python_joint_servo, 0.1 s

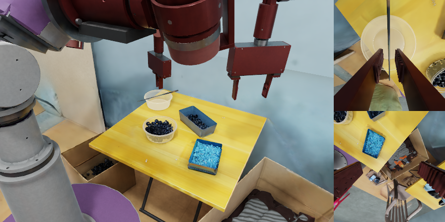R joints 69 38 -32 -107 100 73 8, 380 -402 300, 0 0 -100, 66 -75 0, 92. L joints -25 93 -4 -52 -70 81 -29, 578 89 116, 1 1 -100, -45 -89 -1, 18. Camera -318 -553 654, 70 47 -53, 55 -83 0
right.servo_j([1.202, 0.662, -0.555, -1.866, 1.747, 1.282, 0.144])
right.gripper.move(0.092)
left.servo_j([-0.435, 1.623, -0.063, -0.910, -1.221, 1.411, -0.504])
left.gripper.move(0.018)

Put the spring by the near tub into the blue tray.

left.servo_j([-0.432, 1.621, -0.063, -0.907, -1.222, 1.411, -0.507])
left.gripper.move(0.019)
